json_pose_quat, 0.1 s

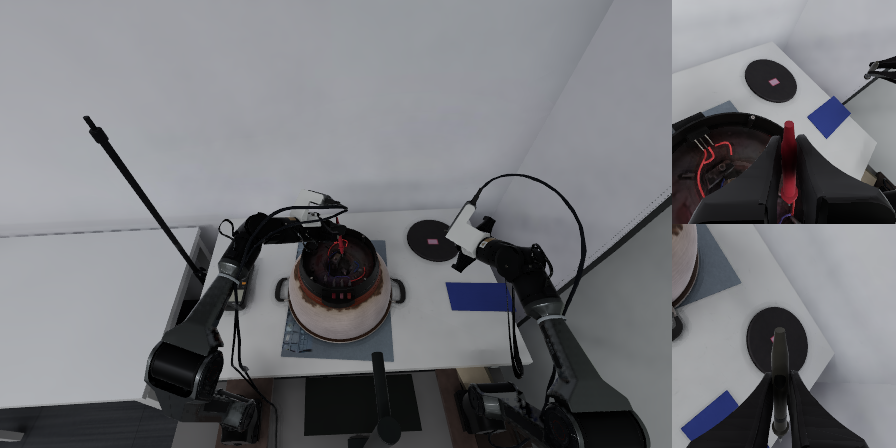R 331 -271 285, 75 10 -65, 58 -57 58, 9. L 343 38 330, 40 -77 -50, -67 -62 41, 10. Camera -122 44 891, 65 0 -76, -3 -100 -2
{"right": {"position": [0.331, -0.271, 0.285], "rotation": [0.152, 0.795, 0.440, 0.389], "gripper": 0.009}, "left": {"position": [0.343, 0.038, 0.330], "rotation": [0.357, 0.827, -0.254, 0.352], "gripper": 0.010}}

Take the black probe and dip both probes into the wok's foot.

{"right": {"position": [0.335, -0.304, 0.244], "rotation": [0.183, 0.805, 0.469, 0.313], "gripper": 0.000}, "left": {"position": [0.331, 0.016, 0.335], "rotation": [0.411, 0.821, -0.240, 0.314], "gripper": 0.000}}
